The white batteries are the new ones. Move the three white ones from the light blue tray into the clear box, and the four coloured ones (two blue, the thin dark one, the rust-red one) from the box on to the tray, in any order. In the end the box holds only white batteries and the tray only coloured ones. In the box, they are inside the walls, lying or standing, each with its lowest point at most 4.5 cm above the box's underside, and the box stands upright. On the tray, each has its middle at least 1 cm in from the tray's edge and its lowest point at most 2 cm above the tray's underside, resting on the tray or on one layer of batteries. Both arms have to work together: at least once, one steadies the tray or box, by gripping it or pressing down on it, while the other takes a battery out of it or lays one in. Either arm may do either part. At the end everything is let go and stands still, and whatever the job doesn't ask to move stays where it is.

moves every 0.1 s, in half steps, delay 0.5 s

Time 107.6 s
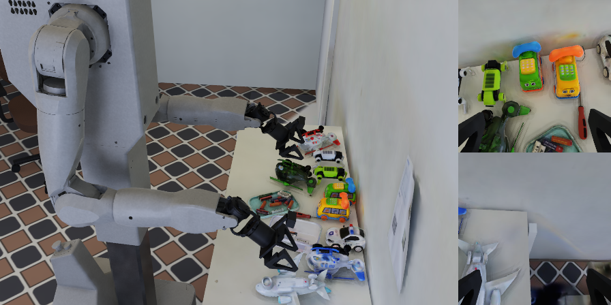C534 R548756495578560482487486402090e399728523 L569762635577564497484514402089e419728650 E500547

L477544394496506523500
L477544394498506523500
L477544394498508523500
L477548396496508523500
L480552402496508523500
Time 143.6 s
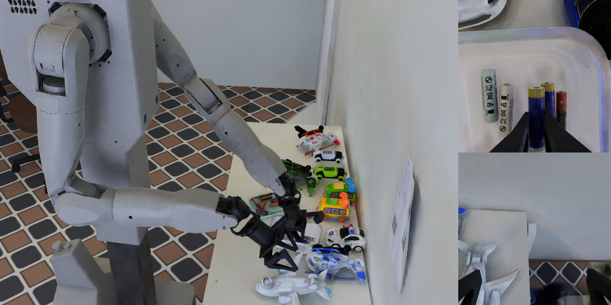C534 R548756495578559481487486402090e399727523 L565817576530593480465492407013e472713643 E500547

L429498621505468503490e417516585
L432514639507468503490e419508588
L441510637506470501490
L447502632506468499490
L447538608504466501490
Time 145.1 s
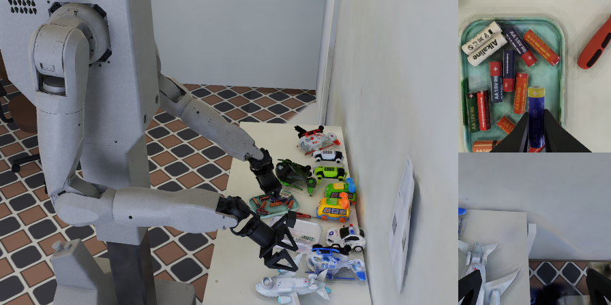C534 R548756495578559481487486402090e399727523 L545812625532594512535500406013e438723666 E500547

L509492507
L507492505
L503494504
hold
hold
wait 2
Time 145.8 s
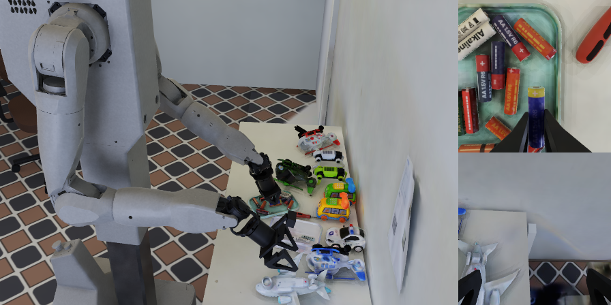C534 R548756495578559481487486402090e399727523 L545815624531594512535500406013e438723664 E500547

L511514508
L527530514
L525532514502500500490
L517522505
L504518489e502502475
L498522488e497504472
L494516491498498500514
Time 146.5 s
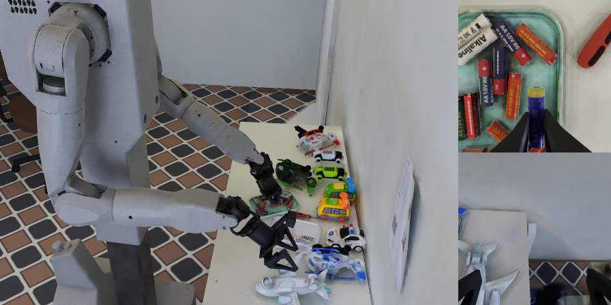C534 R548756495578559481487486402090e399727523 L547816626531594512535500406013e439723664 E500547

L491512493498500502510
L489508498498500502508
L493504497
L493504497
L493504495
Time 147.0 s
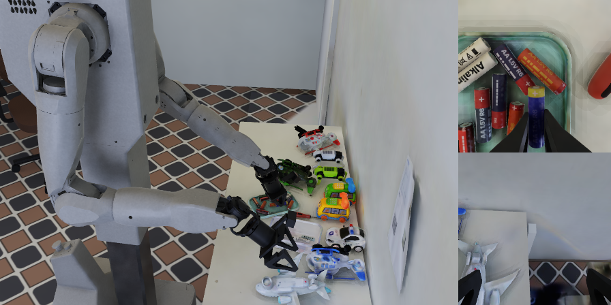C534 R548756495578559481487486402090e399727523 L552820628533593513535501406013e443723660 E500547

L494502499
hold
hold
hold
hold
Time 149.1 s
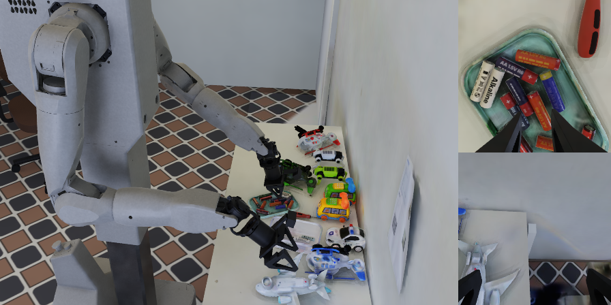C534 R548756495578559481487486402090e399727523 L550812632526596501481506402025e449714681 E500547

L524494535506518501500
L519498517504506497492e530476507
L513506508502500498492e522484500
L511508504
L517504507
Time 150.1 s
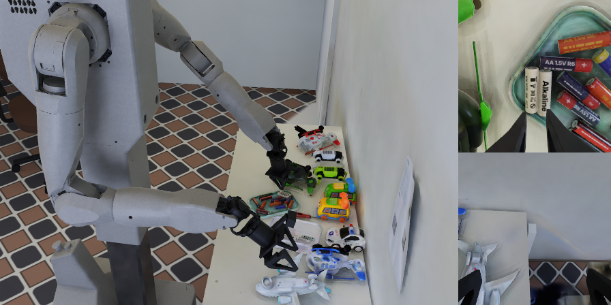C534 R548756495578559481487486402090e399727523 L554815647520598499447510416017e466700694 E500547

L517488503
L513492504
L509494505
L507494505
L505496503
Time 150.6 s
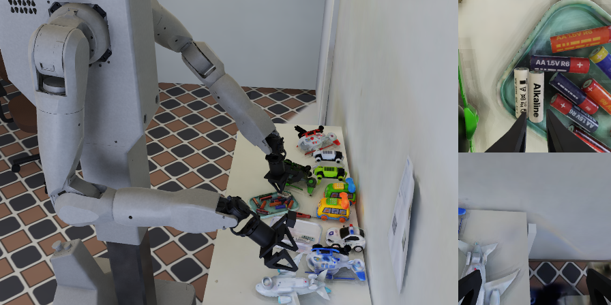C534 R548756495578559481487486402090e399727523 L553818646519598498446508416017e468700692 E500547

L502496502
hold
hold
hold
hold
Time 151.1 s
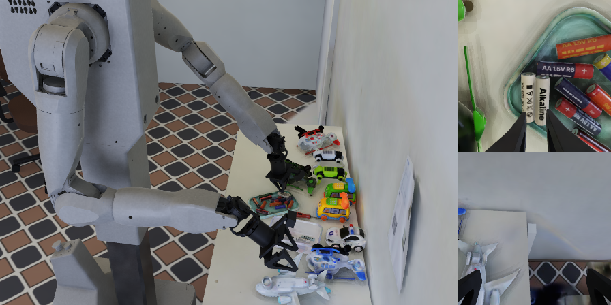C534 R548756495578559481487486402090e399727523 L554817646520598498446509416017e468700692 E500547

L505502503
L509504505
L513506506
L512506500
L507506493
L501504492
L497502492e508492501
L497500494e507492503
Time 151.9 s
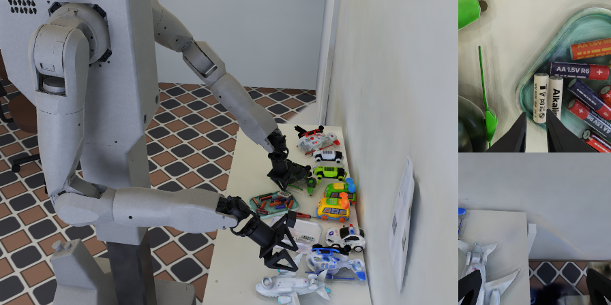C534 R548756495578559481487486402090e399727523 L557817649521598499447511416017e469699692 E500547

L501496496
L504496499
hold
L496502501
hold
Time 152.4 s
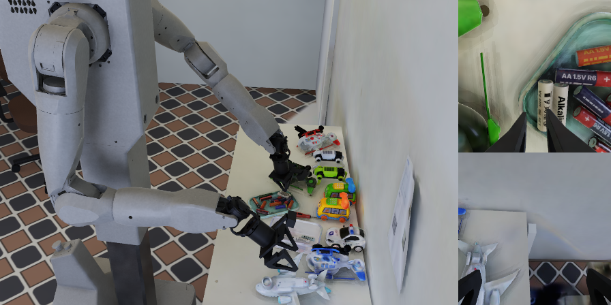C534 R548756495578559481487486402090e399727523 L557819648520598499446510416017e470699690 E500547

hold
hold
hold
hold
hold
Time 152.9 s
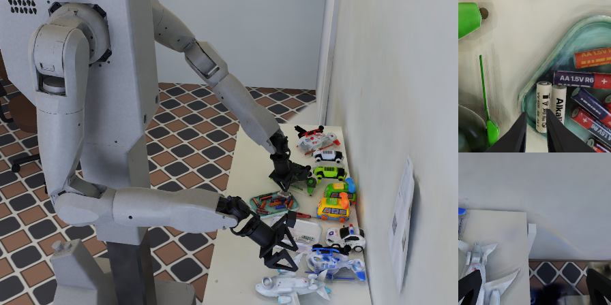C534 R548756495578559481487486402090e399727523 L558818648521598499446510416017e471699690 E500547

L498502498
L497508496
L497506496
L497504494
L499500494
L499500496
L499498496
L499498494
L499498496
hold
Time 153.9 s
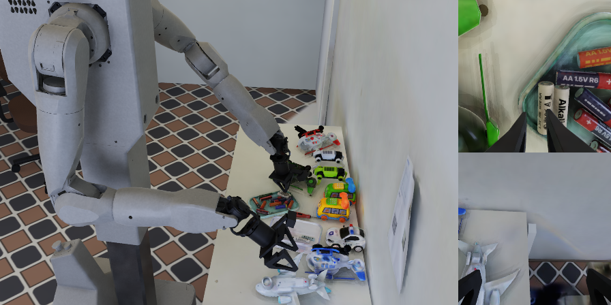C534 R548756495578559481487486402090e399727523 L558819649521598499446511416017e471699690 E500547

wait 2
L497498494
L496498488
L496500490
L497502492
L500502498
L500504500
L500504502
L498506502e508492501
L498508502e510492498
L500500500
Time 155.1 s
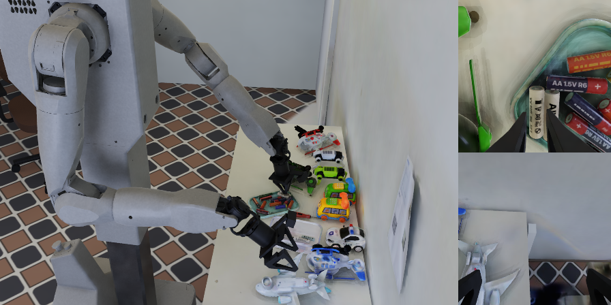C534 R548756495578559481487486402090e399727523 L558820646521598498446510416017e471700689 E500547

L500500500
hold
hold
L496502501
L496502501
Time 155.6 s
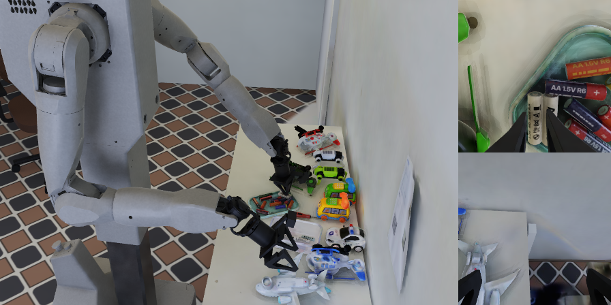C534 R548756495578559481487486402090e399727523 L559820645522598498446510416017e473699688 E500547

hold
L496496503
L496490503
L496492511
L498494514
L499496520
L498496514
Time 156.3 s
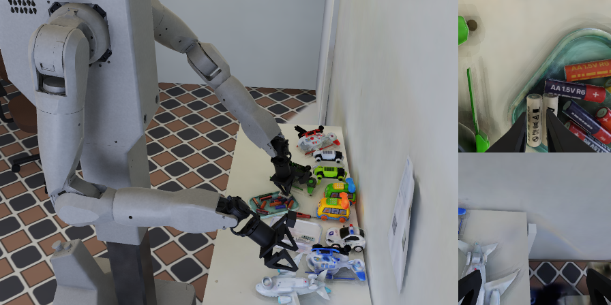C534 R548756495578559481487486402090e399727523 L559820645522598498446510416017e473699688 E500547

L499496508
L499496504
L501496504
L501496504
L501496504
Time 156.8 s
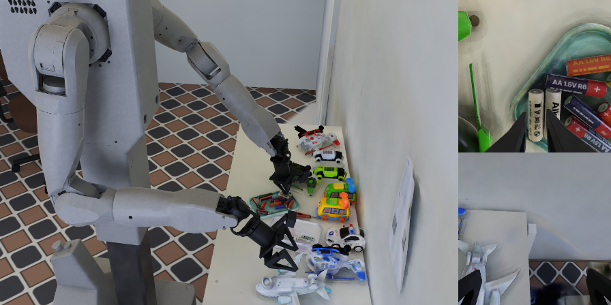C534 R548756495578559481487486402090e399727523 L558820646521598499446510416017e473699689 E500547

L500496502
hold
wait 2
L500502500
L500504500
L500506500
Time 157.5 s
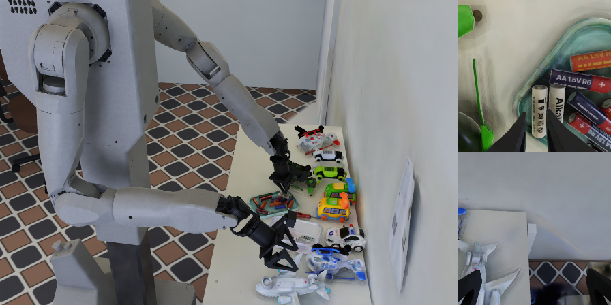C534 R548756495578559481487486402090e399727523 L558820647521598499446511416017e472698690 E500547

L500506500
L499510496
L499512492
L497514494
L500500500
L500500500
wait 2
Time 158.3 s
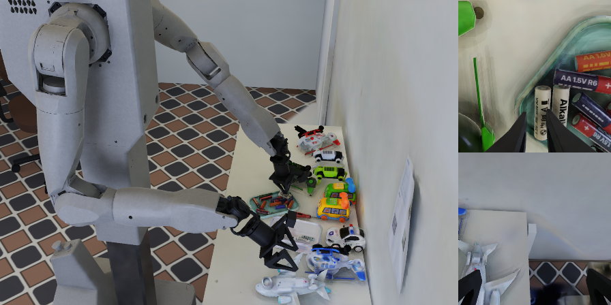C534 R548756495578559481487486402090e399727523 L558821648521598499447510416017e473699689 E500547

hold
L502502500
L502506502
L502510500
L502510498
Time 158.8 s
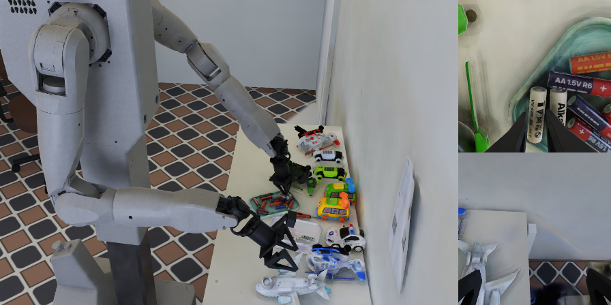C534 R548756495578559481487486402090e399727523 L558821647521598498447510416017e473699688 E500547

L503504495
L503500495
L500500500
hold
hold
hold
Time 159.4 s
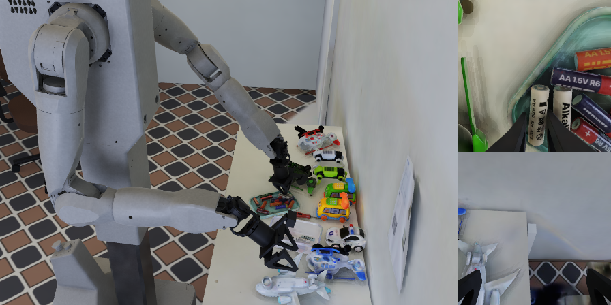C534 R548756495578559481487486402090e399727523 L558823648520598499447510416017e473700687 E500547

L502498500500500500483
L502498500500500500483
L500498502500500500488
L498500502500500502488
L500500502500500500488
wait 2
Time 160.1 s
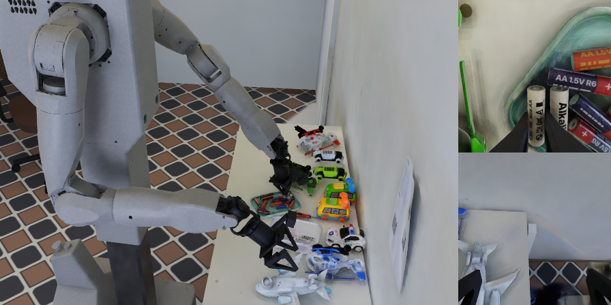C534 R548756495578559481487486402090e399727523 L558823647520598498447509416013e473700686 E500547

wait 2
L500476500
L500452500
L498414498
L501388506
L501374494500492500490
L497372482502488500490
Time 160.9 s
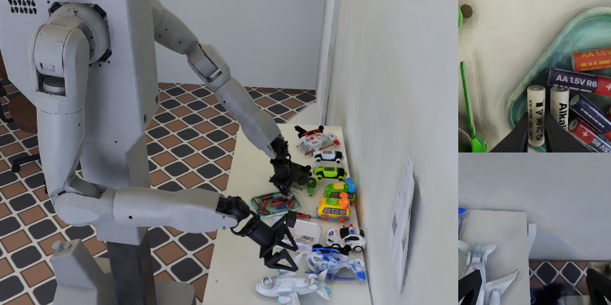C534 R548756495578559481487486402090e399727523 L558823647521598498446510416013e473699688 E500547

L484412428502488502490
L471454383500488502490e507520466
L461494346497490505490e515538433
L467498333494492503490
L487490344500490498490
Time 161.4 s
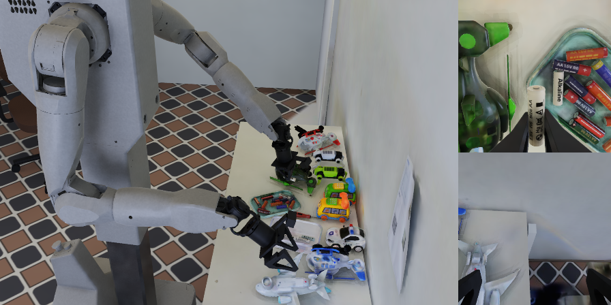C534 R548756495578559481487486402090e399727523 L560800647522597502450513414013e471693698 E500547

L483494347498490500490
L477508348496490501490e526530398
L474520350498488500490e530520396
L485544395500490502490
L507556430500488498490
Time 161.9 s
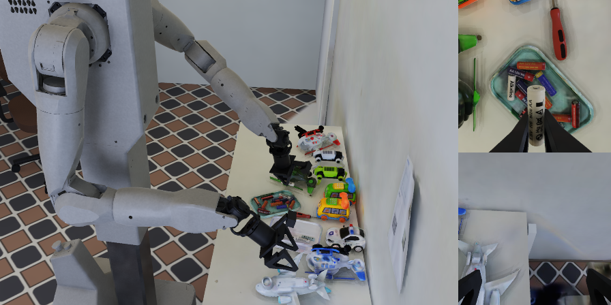C534 R548756495578559481487486402090e399727523 L555792622522597509461517410013e471699688 E500547

L507560470500492498490
L499556492e514496471
L497528496e513492492
L506500499
L515484493
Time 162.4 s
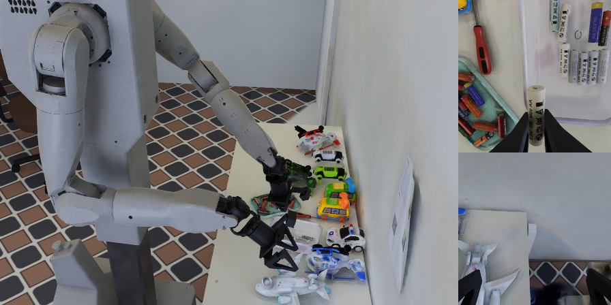C534 R548756495578559481487486402090e399727523 L551799592521597512470518406013e475707666 E500547

L509488492
L503492493
L501494494
L501494494
L501494496
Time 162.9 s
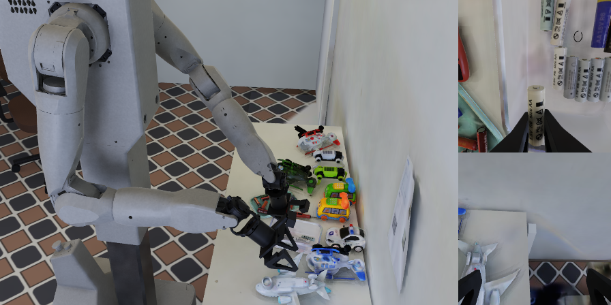C534 R548756494578559481487486402090e399727523 L550809591521597514473519406013e476708659 E500547

L500496498
hold
hold
hold
hold
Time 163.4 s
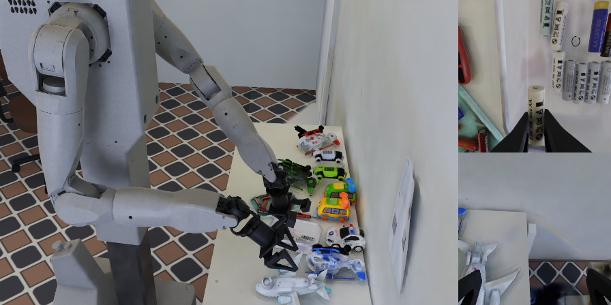C534 R548756494578559481487486402090e399727523 L551808591521597513473519406013e477708659 E500547

L511520502
L519542503
L526556508500500500490
L522556500
L518540501
L512524500
L506518497
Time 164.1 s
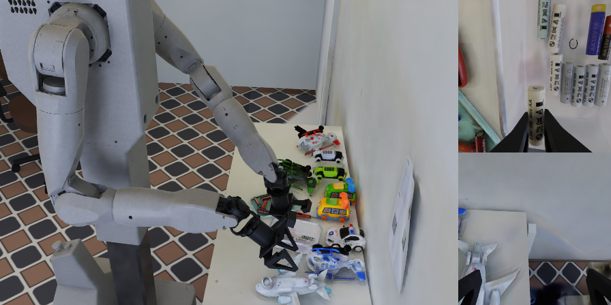C534 R548756494578559481487486402090e399727523 L552810591521597512473518405013e477708657 E500547

L502520502
L500512502500502500514
L500504500500500500509
L502498500500500500507
hold
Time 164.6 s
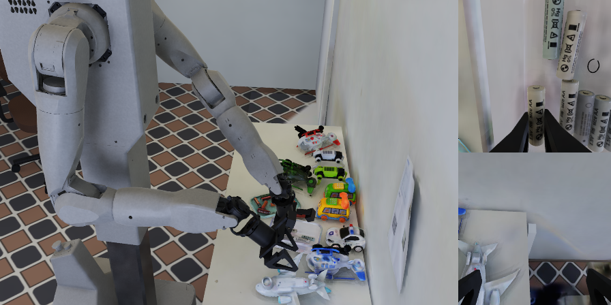C534 R548756494578559481487486402090e399727523 L556821592521597512473517405013e479708648 E500547

hold
hold
hold
hold
hold
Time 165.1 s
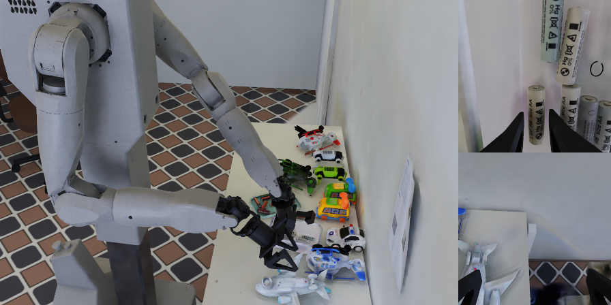C534 R548756494578559481487486402090e399727523 L556823592520597511472517405021e479708647 E500547

hold
L500482500
L500462500
L503442491489502496500
L505434493481504493500
L515458477476504492500
L518486461476504492500
L516498449483504493500
L511500443485504494500
L514502449487504496500
L516504463489502496500
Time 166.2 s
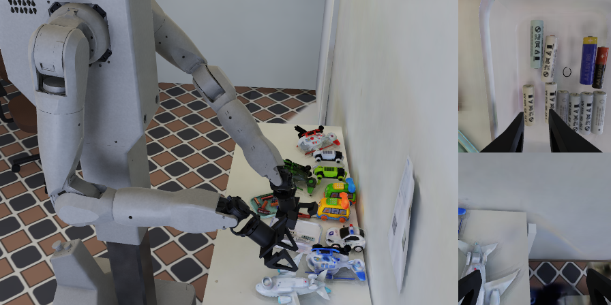C534 R548756494578559481487486402090e399727523 L559811587525597502471509405021e480707655 E500547

L514504475493502497500
L507504483495502497500
L504508489
L501512496
L500516500
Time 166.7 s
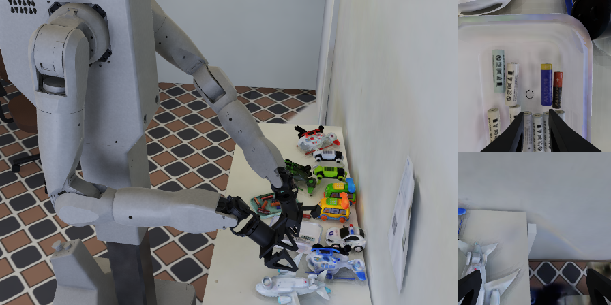C534 R548756495578559481487486402090e399727523 L562812577528595487468496405021e481706653 E500547

L500514498
L500512498
L500512498
L502506498
hold
